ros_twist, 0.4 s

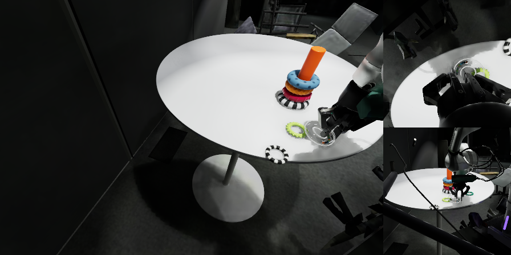R 416 24 23, 1 -1 -100, 53 85 0, 25. Camera 265 536 423, 62 -29 -73, -42 -91 1

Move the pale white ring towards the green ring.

twist: {linear: {x: -0.014, y: -0.114, z: 0.035}, angular: {x: 0.01, y: 0.00, z: 0.04}}
gripper: {position: 0.000}
